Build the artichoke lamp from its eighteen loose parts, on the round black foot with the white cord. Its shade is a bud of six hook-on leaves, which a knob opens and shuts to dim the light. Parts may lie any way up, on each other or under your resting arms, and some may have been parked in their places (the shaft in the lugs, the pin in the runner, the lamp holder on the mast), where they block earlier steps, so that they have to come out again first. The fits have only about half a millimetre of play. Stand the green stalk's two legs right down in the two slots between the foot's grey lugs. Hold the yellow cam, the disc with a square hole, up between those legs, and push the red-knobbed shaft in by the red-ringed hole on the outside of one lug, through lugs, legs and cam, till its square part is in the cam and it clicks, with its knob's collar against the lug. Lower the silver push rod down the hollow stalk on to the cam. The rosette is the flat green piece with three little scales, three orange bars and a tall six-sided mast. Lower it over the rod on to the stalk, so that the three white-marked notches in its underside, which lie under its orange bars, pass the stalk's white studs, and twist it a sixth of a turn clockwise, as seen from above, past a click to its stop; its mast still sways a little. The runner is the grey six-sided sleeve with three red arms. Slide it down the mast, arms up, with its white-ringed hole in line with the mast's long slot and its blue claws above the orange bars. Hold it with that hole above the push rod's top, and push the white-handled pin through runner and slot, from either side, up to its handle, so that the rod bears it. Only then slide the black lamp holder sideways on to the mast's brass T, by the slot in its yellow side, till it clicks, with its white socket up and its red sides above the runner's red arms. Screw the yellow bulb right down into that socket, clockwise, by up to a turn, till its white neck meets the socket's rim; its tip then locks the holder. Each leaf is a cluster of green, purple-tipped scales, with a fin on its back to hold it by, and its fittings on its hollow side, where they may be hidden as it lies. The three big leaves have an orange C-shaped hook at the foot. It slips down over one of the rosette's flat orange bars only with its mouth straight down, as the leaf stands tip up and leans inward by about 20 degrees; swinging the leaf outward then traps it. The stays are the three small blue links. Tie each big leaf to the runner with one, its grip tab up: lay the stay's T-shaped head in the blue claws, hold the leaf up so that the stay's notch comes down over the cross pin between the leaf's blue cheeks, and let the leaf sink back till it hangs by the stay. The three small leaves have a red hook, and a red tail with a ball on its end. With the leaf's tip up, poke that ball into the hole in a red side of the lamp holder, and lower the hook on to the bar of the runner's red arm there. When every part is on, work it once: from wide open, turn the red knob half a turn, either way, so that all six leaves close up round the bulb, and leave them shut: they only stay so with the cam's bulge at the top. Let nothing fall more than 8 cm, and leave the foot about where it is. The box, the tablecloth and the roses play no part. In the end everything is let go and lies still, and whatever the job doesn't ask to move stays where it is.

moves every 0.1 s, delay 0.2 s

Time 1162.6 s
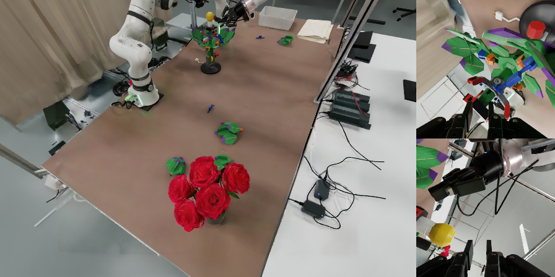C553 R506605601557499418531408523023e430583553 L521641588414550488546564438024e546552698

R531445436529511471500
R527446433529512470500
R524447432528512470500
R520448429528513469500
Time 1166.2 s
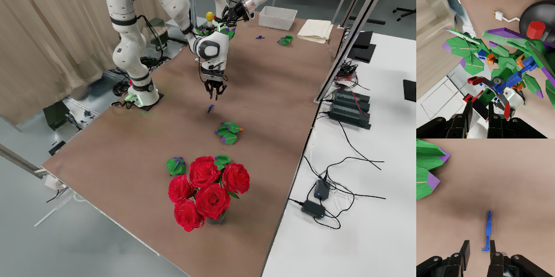C553 R507702474487594469407499537032e432554491 L521641588414550488546564438024e546552698

R495500497
R498497498
R499496498
R499497498
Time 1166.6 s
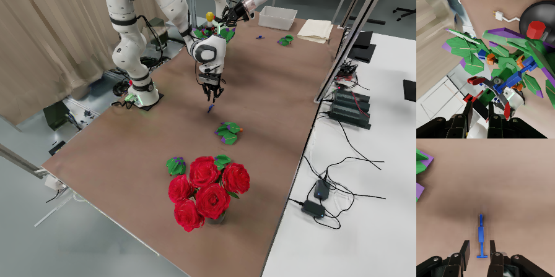C553 R505704473487595472410501543032e432554490 L521641588414550488546564438024e546552698

R499497498
R499497498
R499497498
R499497498
R499497498
R498498498
R498498498
R498499498
R499499498
R499499498
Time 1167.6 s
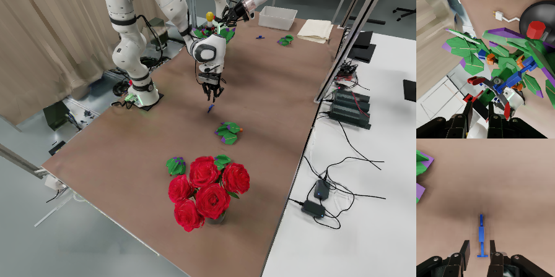C553 R505703473487595472410501543032e431554490 L521641588414550488546564438024e546552698

R499499498
R499499498
R499499498
R499499498
R500500498
R500500498
R500500498
R499507495
R498515493
R497522491
R499527491
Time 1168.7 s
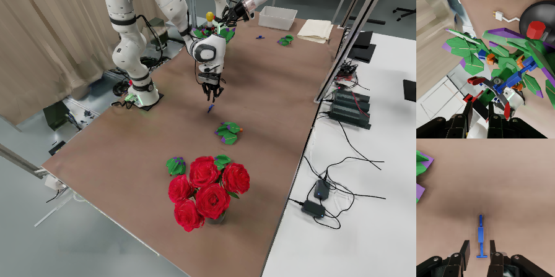C553 R504703472487595472410500543032e431554490 L521641588414550488546564438024e546552698

R502527494
R504527495
R505526496
R506524496
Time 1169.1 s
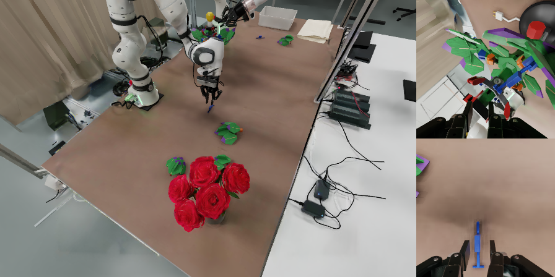C553 R502707470487595471409500542032e433555489 L521641588414550488546564438024e546552698

R506520497
R507520497
R507520497
R507521497
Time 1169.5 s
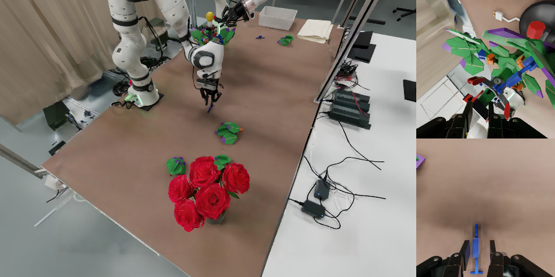C553 R501710469486595471409500542032e435556489 L521641588414550488546564438024e546552698

R507521497
R507519497
R508516498
R508514498
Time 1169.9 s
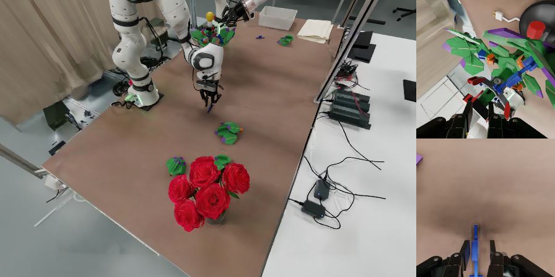C553 R501712469486595471409500542032e436557488 L521641588414550488546564438024e546552698

R509513499
R509513499
R509513499
R509513499
R509513499
R508512499
